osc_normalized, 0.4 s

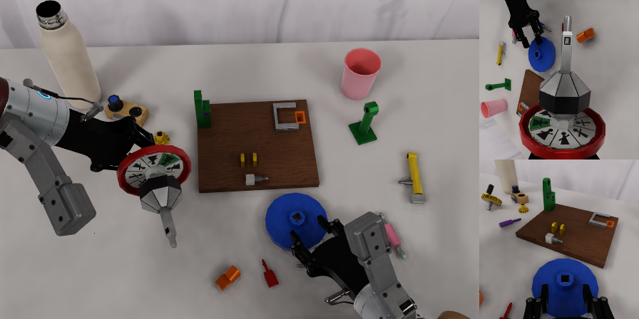R 473 -84 42, 82 43 -38, 46 -89 0, 43. L 543 146 169, 11 -64 -76, -25 72 -65, 20. Camera 172 42 774, 51 -3 -86, -6 -100 0

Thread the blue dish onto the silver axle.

[0.079, 0.032, -0.039, 0.000, 0.000, 0.000, -0.20, -0.002, 0.001, -0.002, 0.000, 0.000, 0.000, 1.00]
